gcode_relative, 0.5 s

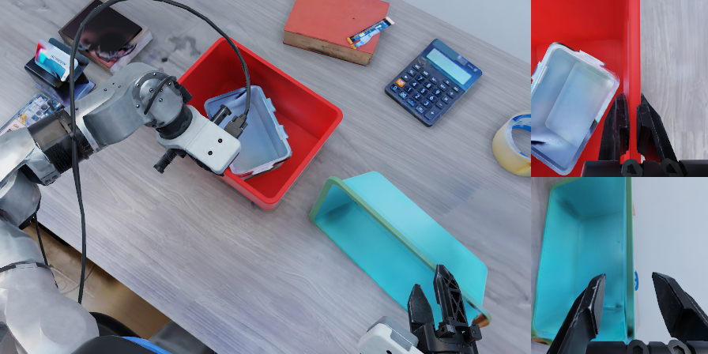R 283 -131 148, 81 47 -35, 44 -9 89, 45. L 285 180 73, 6 -49 -87, -99 6 -10, 2. Camera 112 -16 696, 30 20 -93, 56 -83 0

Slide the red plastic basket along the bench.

T1 G91 G1 X0.0 Y0.0 Z0.0 A0.0 B0.0 C0.0 S44.2
T2 G91 G1 X-51.7 Y18.7 Z28.9 A0.5 B0.8 C-7.8 S0.0
